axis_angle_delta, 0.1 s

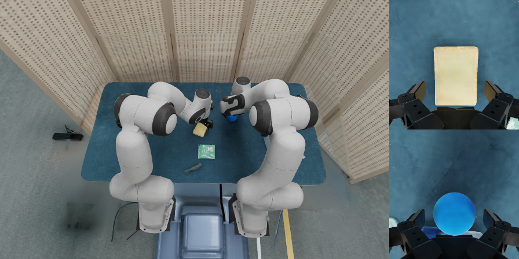R 536 -176 45, -1 1 -100, -28 96 1, 85. L 452 23 42, -1 2 -100, -37 -93 -1, 85. Camera -181 22 1218, 46 3 -89, 4 -100 -1

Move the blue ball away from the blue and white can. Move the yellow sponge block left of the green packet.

right position: -0.1 0.0 -2.1; rotation: -0.40 -0.18 -0.90 0.6
left position: 0.3 -0.2 -2.2; rotation: -0.80 -0.34 0.49 1.0
